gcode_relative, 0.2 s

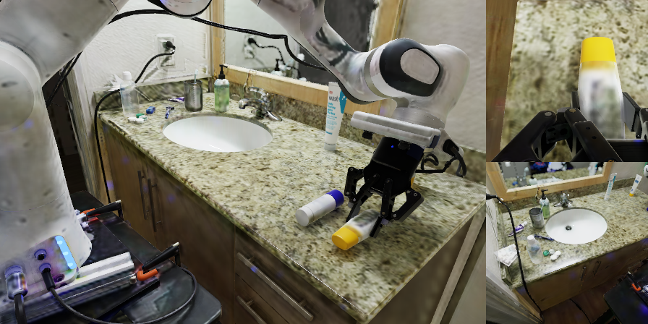R 398 -424 23, -57 6 -82, 13 99 -2, 44. Camera -98 -579 373, 66 61 -43, 68 -73 2

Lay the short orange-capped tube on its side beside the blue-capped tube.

G91 G1 X-0.1 Y-0.5 Z-0.7 A-0.3 B-0.2 C-0.2 S4.7
